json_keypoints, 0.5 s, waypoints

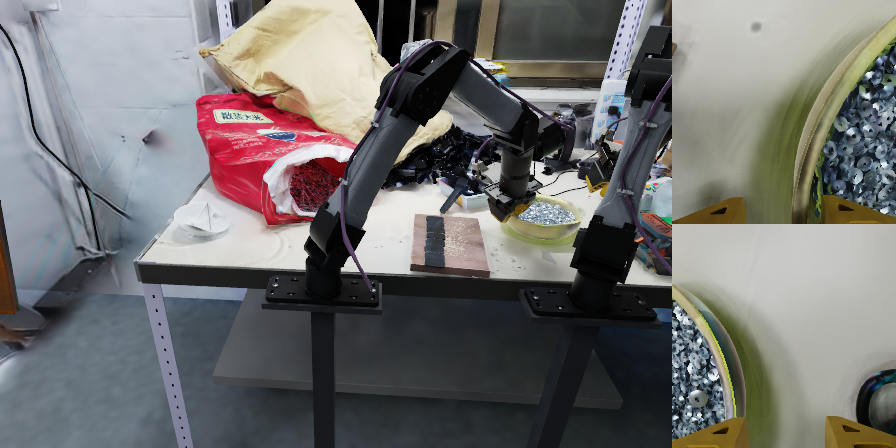R 344 -369 89, 32 32 -89, 12 -95 -30, 24. L 273 -158 53, 35 -16 -92, 43 -85 30, 24. Camera -678 155 521, 88 7 -47, 8 -100 0
{"right": {"points": [306.0, -407.3, 196.5, 341.1, -347.9, 95.9, 346.7, -390.0, 82.8]}, "left": {"points": [231.4, -139.2, 163.7, 282.5, -177.0, 59.5, 263.6, -139.1, 46.0]}}

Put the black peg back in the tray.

{"right": {"points": [300.5, -389.1, 259.3, 324.5, -318.2, 162.9, 330.3, -359.0, 144.8]}, "left": {"points": [279.1, -92.9, 240.4, 322.4, -139.6, 136.3, 320.5, -96.1, 125.6]}}
